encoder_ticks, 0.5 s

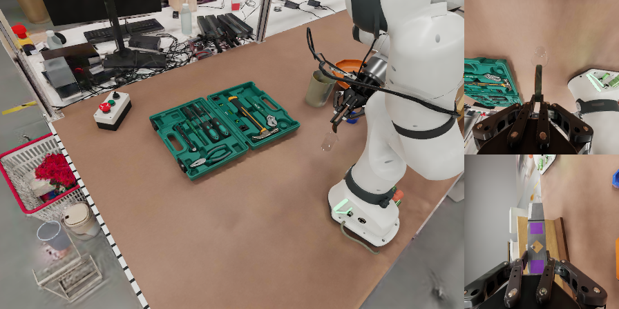R joints -26 80 87 -124 -24 112 -3, 133 -57 221, -84 18 -51, 52 -1 -85, 44. L joints 68 32 -121 -158 43 94 5, 210 403 165, 0 62 -79, -100 0 0, 15. Camera -51 1145 757, 46 -46 -76, -63 -77 8
1750,2962,3034,636,1778,3317,2016,44,2819,2414,675,254,2537,3118,2100,15

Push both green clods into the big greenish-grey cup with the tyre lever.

1753,3011,2964,613,1854,3317,1937,4,2820,2414,675,254,2537,3118,2100,0
